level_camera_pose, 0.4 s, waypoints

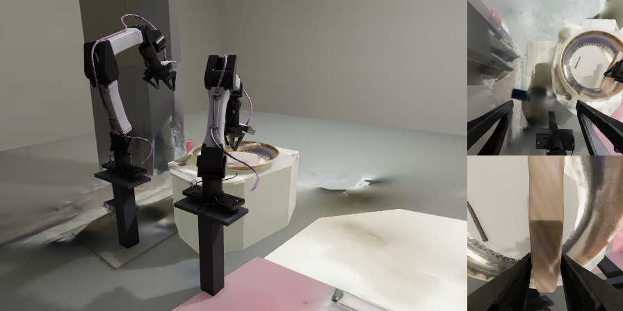R -5 363 1295, 0 100 -3, 46 -3 -89, 40. L -295 131 1417, 27 87 42, 82 2 -57, 90. Camera 455, 0 30 96, 100 0 0
R499591574500600497546497411040 L426533604527587542582502443090

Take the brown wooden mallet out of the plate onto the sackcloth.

R478592539500600499498499400000
